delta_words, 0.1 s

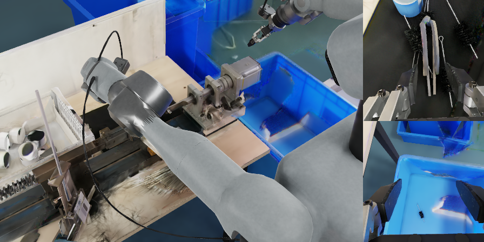R 267 925 1286, -37 84 40, 73 -1 68, 74. L -158 1031 1017, 19 92 35, 87 1 -49, 37. Camera 1077, 0 72 69, 100 0 0

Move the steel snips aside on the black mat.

R right 0 open 1 L right 2 down 12 away 6 ccw 1 tipright 1 close 1
